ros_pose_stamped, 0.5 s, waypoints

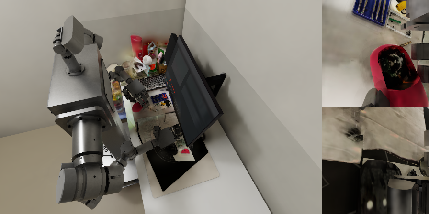R 347 -115 36, 11 53 -84, -94 33 8, 85, tips -60 -46 148, -84 -142 146, -61 -162 144, -6 -90 64. L 223 139 72, -7 -5 -100, 74 -67 -1, 48, tips -57 82 129, -68 144 127, -40 155 127, -11 105 32. Camera 181 -537 973, 16 55 -82, 96 -28 0
right_pose: {position: {x: 0.3471, y: -0.1147, z: 0.0363}, orientation: {x: -0.543, y: 0.791, z: 0.195, w: 0.206}}
right_gripper: {position: 0.0849}
right_thumb: {thumb_x: -0.0596, thumb_y: -0.0456, thumb_z: 0.1477}
right_index: {index_x: -0.0843, index_y: -0.1421, index_z: 0.1461}
right_middle: {middle_x: -0.0606, middle_y: -0.1621, middle_z: 0.1437}
right_ring: {ring_x: -0.0056, ring_y: -0.0901, ring_z: 0.0642}
left_pose: {position: {x: 0.2228, y: 0.1389, z: 0.0722}, orientation: {x: 0.914, y: 0.403, z: -0.040, w: 0.011}}
left_gripper: {position: 0.0480}
left_thumb: {thumb_x: -0.0569, thumb_y: 0.0818, thumb_z: 0.1289}
left_index: {index_x: -0.0683, index_y: 0.1438, index_z: 0.1272}
left_middle: {middle_x: -0.0395, middle_y: 0.1549, middle_z: 0.1273}
left_ring: {ring_x: -0.0111, ring_y: 0.1049, ring_z: 0.0323}

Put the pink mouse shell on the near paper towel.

right_pose: {position: {x: 0.3464, y: -0.1088, z: 0.0361}, orientation: {x: -0.545, y: 0.788, z: 0.201, w: 0.203}}
right_gripper: {position: 0.0870}
right_thumb: {thumb_x: -0.0596, thumb_y: -0.0458, thumb_z: 0.1476}
right_index: {index_x: -0.0840, index_y: -0.1416, index_z: 0.1460}
right_middle: {middle_x: -0.0609, middle_y: -0.1625, middle_z: 0.1438}
right_ring: {ring_x: -0.0056, ring_y: -0.0901, ring_z: 0.0640}
left_pose: {position: {x: 0.2229, y: 0.1388, z: 0.0722}, orientation: {x: 0.914, y: 0.403, z: -0.041, w: 0.011}}
left_gripper: {position: 0.0466}
left_index: {index_x: -0.0683, index_y: 0.1437, index_z: 0.1272}
